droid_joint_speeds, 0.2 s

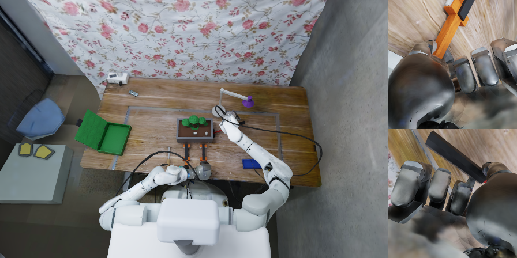R joints -9 -45 -63 -99 -60 -19 63, 610 -224 79, -8 -21 -97, -100 -1 9, 19, tips 33 -144 242, 31 -172 242, 29 -143 144, 51 -139 138, 63 -148 117. L joints 55 39 42 -127 114 -44 -13, 338 -55 16, 59 2 -81, 14 -99 8, 14, tips -40 157 226, -39 181 226, -14 157 133, 6 159 130, 24 168 117. Camera -83 -30 1392, 45 3 -89, 4 -100 -1

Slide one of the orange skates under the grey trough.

[-0.15, -0.29, 0.22, 0.14, 0.80, 0.21, -0.70, 1.00, 0.000, 0.000, 0.000, 0.000, 0.000, 0.000, 0.000, 0.000, 0.000, 0.000, 0.000, 0.000, 0.000, 0.000, 0.000, 0.00, 0.00, 0.00, -0.01, 0.00, 0.00, 0.00, 1.00, 0.000, 0.000, 0.000, 0.000, 0.000, 0.000, 0.000, 0.000, 0.000, 0.000, 0.000, 0.000, 0.000, 0.000, 0.000]
